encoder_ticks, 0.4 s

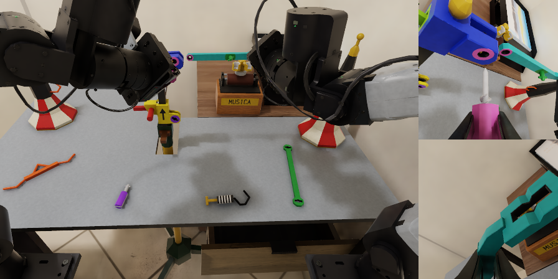R joints 41 68 37 23 32 51, 342 -131 262, 98 15 -12, 2 -68 -73, 12. L joints -55 66 51 -14 -22 -64, 264 50 246, 78 -44 -45, 1 -71 70, 18. Camera -166 -14 465, 75 -2 -66, -1 -100 3
2514,2819,2466,2312,2412,2631,12,1427,2794,2628,1886,1797,1322,18

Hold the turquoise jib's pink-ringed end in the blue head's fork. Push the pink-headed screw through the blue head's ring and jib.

2531,2838,2479,2314,2430,2635,0,1427,2794,2628,1886,1797,1322,0
